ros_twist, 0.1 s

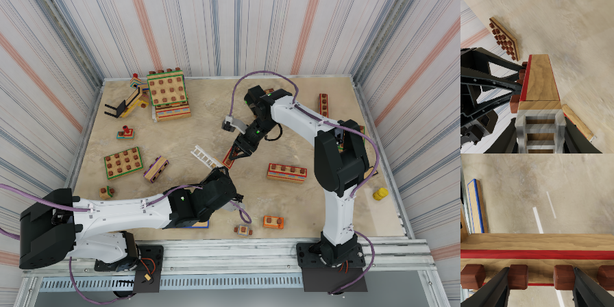R 301 -19 113, -28 61 -74, 81 -27 -52, 45. L 224 22 135, 81 -27 -52, -27 62 -74, 31. Camera -113 -6 845, 49 0 -87, -2 -100 -1

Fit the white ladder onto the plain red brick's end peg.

right_twist: {linear: {x: 0.004, y: -0.001, z: -0.004}, angular: {x: -0.02, y: -0.02, z: 0.01}}
right_gripper: {position: 0.000}
left_twist: {linear: {x: 0.000, y: 0.000, z: 0.000}, angular: {x: 0.00, y: 0.00, z: 0.00}}
left_gripper: {position: 0.000}
